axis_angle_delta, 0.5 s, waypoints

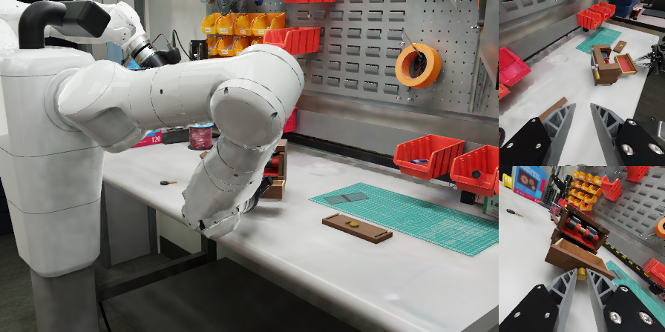R 392 -140 64, 84 50 -22, 53 -67 52, 15. L 489 234 222, 34 -57 -74, -86 -52 0, 23. Camera -434 -978 471, 67 69 -28, 72 -70 0

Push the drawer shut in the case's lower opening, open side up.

right position: 0.5 2.3 -0.3; rotation: 0.91 -0.39 0.14 2.1; gripper: 0.0
left position: 0.0 0.0 0.0; rotation: 0.95 0.15 0.27 0.1; gripper: 2.3
